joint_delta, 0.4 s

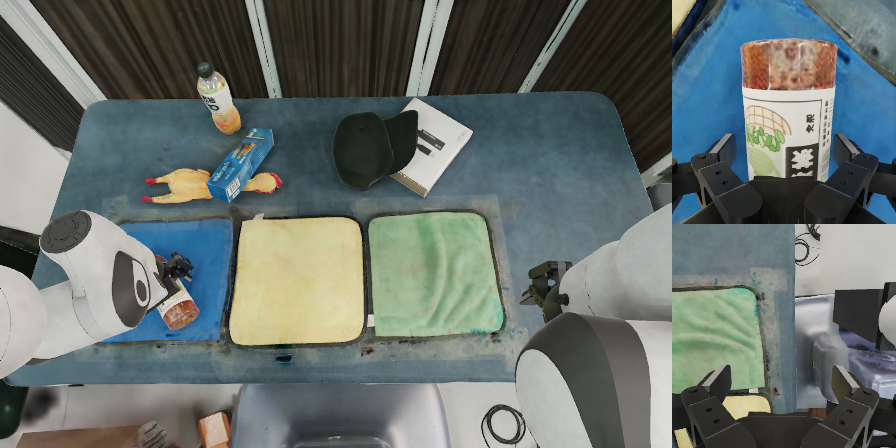R joints 1 -40 -1 -154 1 112 45, 323 -246 298, -4 2 -100, -100 1 5, 85. L joints 7 17 8 -145 -8 162 117, 438 376 28, 1 0 -100, -65 76 -1, 83. Camera 241 -10 832, 40 4 -91, 3 -100 -3

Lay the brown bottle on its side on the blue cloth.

L498505502497501503494501
